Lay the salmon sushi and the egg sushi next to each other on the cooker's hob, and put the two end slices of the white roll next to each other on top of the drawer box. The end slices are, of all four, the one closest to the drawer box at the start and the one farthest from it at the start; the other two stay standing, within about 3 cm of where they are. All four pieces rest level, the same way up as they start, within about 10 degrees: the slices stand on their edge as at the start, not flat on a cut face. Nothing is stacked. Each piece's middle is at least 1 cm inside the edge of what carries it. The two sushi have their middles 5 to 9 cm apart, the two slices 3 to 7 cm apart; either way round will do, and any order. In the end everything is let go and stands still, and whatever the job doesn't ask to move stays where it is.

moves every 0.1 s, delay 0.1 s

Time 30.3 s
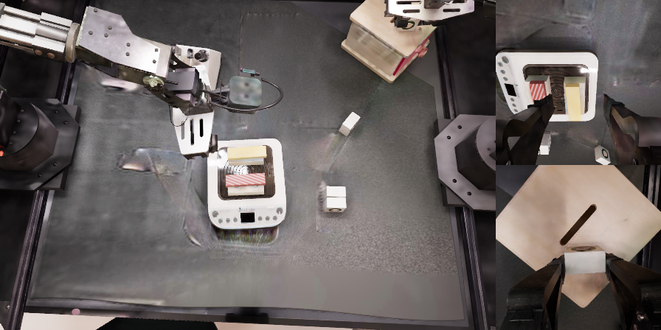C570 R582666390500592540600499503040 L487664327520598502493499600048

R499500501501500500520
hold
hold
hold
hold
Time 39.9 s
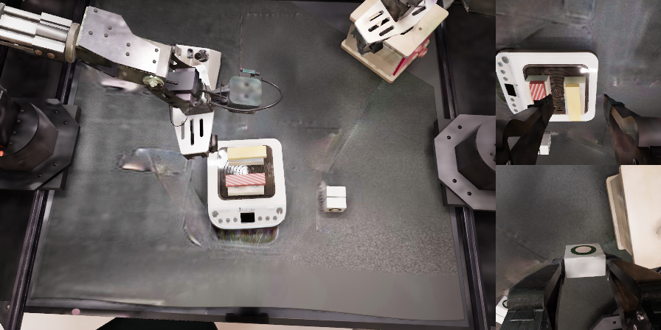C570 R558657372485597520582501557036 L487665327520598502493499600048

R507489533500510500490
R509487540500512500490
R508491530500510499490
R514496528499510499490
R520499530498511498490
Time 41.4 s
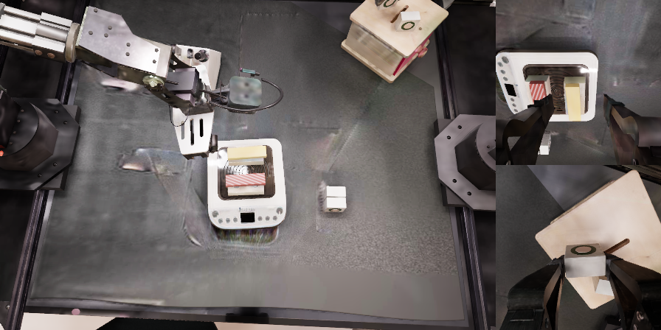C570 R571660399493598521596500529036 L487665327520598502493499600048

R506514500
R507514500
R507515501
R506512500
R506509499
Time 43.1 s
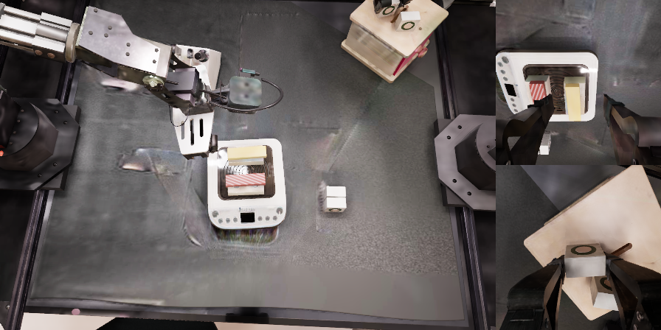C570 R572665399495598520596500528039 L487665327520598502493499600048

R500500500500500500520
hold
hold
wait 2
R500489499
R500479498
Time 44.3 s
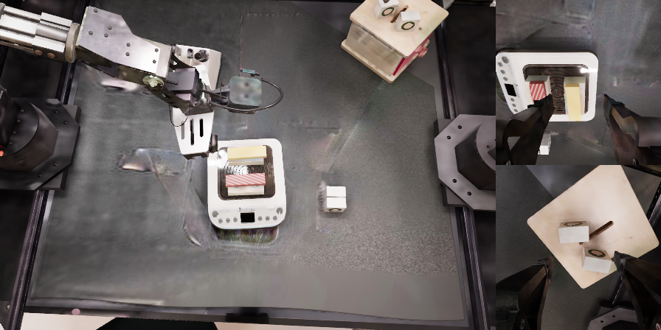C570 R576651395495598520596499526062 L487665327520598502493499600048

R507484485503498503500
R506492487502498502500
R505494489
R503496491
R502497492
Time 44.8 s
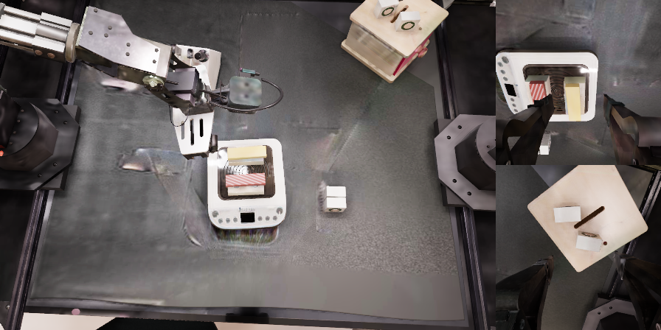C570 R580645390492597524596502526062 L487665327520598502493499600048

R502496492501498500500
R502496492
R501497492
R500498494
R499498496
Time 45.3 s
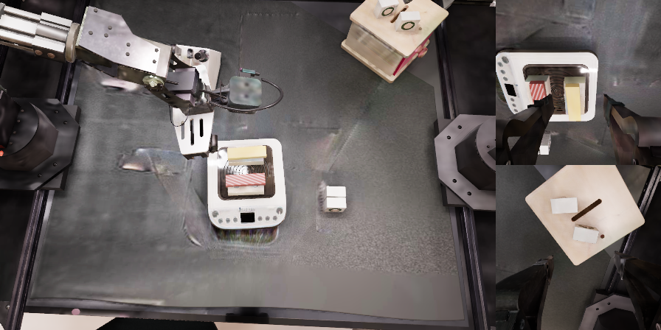C570 R581644387492597524596502527062 L487665327520598502493499600048

R498500497
R497499498
R498500498
R498499499
R498499499
hold
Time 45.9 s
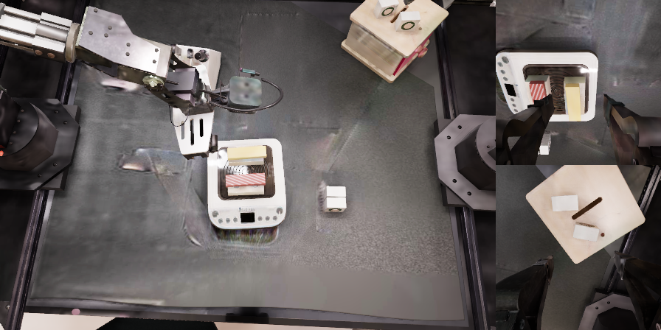C570 R581644387491597524596502527062 L487665327520598502493499600048

hold
hold
hold
hold
hold
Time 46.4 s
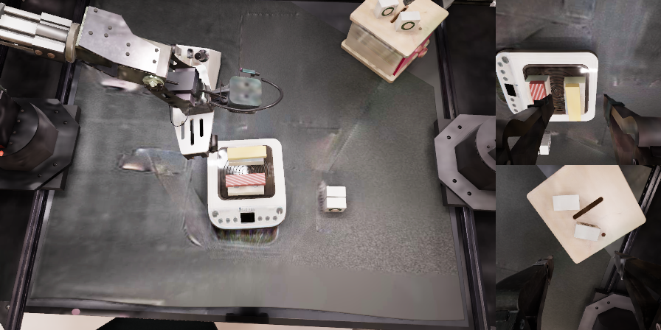C570 R581644387491597524596501528062 L487665327520598502493499600048

hold
hold
hold
hold
hold
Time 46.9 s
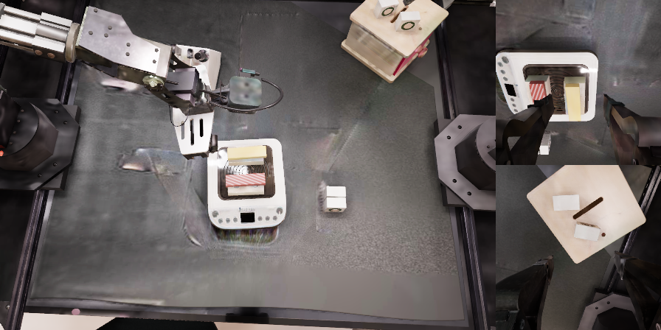C570 R581644387491597524596501528062 L487665327520598502493499600048

hold
hold
hold
hold
hold
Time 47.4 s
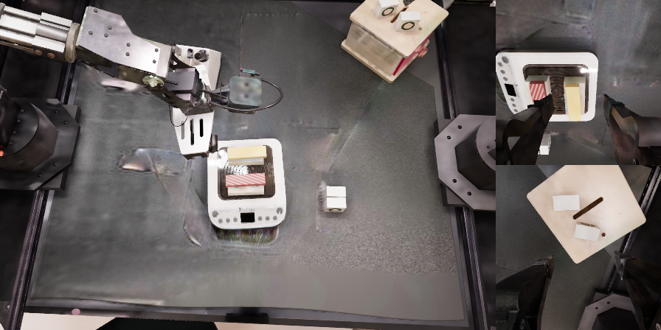C570 R581644387491597524596501528062 L487665327520598502493499600048

done
